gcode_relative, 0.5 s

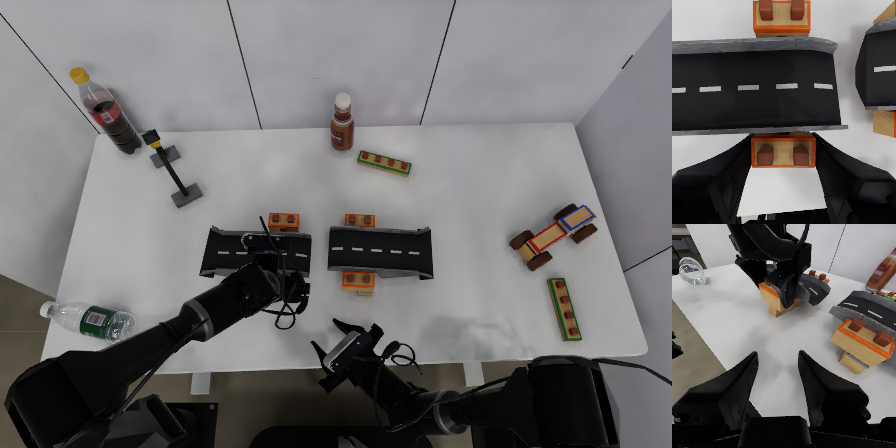R 152 25 49, 64 61 -47, 69 -72 1, 51. L 248 125 65, 32 -3 -95, -9 -100 0, 63. Camera 2 13 852, 43 -1 -90, -2 -100 0

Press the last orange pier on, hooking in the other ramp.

T1 G91 G1 X0.0 Y0.0 Z0.0 A0.0 B0.0 C0.0 S50.4
T2 G91 G1 X3.0 Y-0.9 Z-0.3 A0.0 B0.0 C0.0 S51.0
